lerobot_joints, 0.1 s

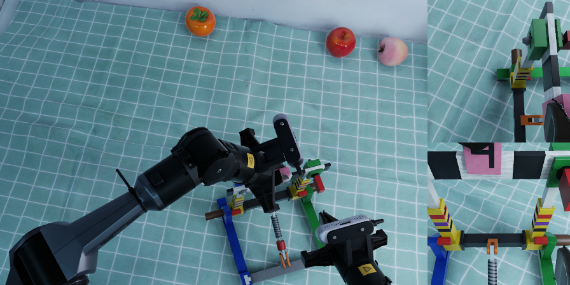R joints 42 48 -32 -33 27 37, 235 -163 226, 76 33 -56, 41 -91 1, 1. L joints -45 100 -99 -13 57 23, 296 -68 265, 29 -54 -79, -91 -41 -5, 13. Camera -5 3 1022, 41 6 -91, 15 -99 0
{"right_j1.pos": 41.6, "right_j2.pos": 47.6, "right_j3.pos": -32.4, "right_j4.pos": -32.9, "right_j5.pos": 27.4, "right_j6.pos": 37.4, "right_grip.pos": 1, "left_j1.pos": -44.9, "left_j2.pos": 99.9, "left_j3.pos": -98.8, "left_j4.pos": -13.5, "left_j5.pos": 57.1, "left_j6.pos": 23.3, "left_grip.pos": 13}

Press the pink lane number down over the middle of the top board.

{"right_j1.pos": 41.6, "right_j2.pos": 47.6, "right_j3.pos": -32.4, "right_j4.pos": -32.9, "right_j5.pos": 27.4, "right_j6.pos": 37.4, "right_grip.pos": 1, "left_j1.pos": -44.7, "left_j2.pos": 99.2, "left_j3.pos": -96.9, "left_j4.pos": -13.9, "left_j5.pos": 55.3, "left_j6.pos": 23.5, "left_grip.pos": 0}
